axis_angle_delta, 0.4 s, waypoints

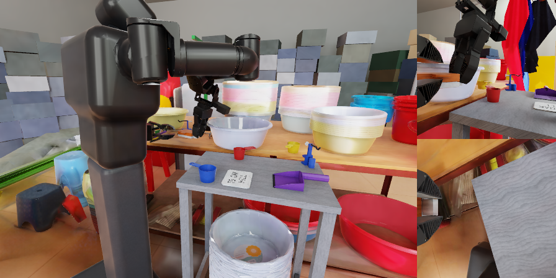R 383 24 99, -5 26 -97, -98 -18 0, 24. L 294 110 113, 71 -70 0, -1 -1 -100, 22. Camera -275 -706 360, 68 68 -28, 71 -71 0

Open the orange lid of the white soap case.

right rotation: 0.05 0.73 0.68 0.1; gripper: 0.0
left position: -0.3 0.1 -0.7; rotation: 0.71 -0.24 -0.66 0.6; gripper: 2.1
